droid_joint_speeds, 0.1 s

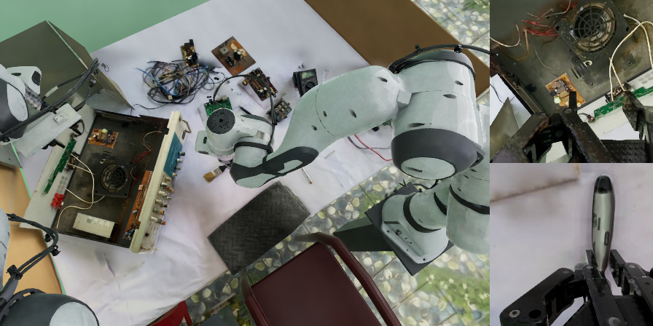R joints 32 35 9 -113 -9 147 -50, 462 17 16, 0 -1 -100, -100 -8 0, 20. L joints 22 28 -29 -87 13 111 -25, 681 375 259, -1 0 -100, -25 97 0, 49. Camera 177 127 972, 26 -16 -95, -53 -85 0

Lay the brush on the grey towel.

[-0.01, -0.05, 0.01, -0.01, 0.01, -0.05, 0.00, 1.00, 0.39, -0.68, -0.19, -0.72, -0.28, 0.07, 1.21, 0.43]
